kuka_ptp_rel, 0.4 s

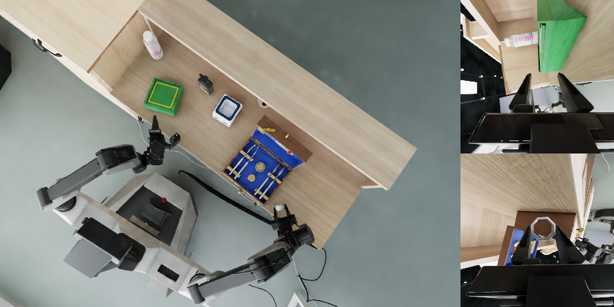R joints -32 137 -65 -13 49 105, 414 -455 55, 61 47 -64, -73 64 -23, 39. L joints -34 155 -64 -76 67 79, 461 187 76, 81 55 -21, -23 -4 -97, 49. Camera 355 -239 1499, 10 6 -99, 51 -86 0

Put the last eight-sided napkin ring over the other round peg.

R: PTP_REL {A1 7.32, A2 -9.47, A3 -2.35, A4 10.96, A5 -12.83, A6 -42.15}
R: GRIP(0.0)
L: GRIP(49.7)
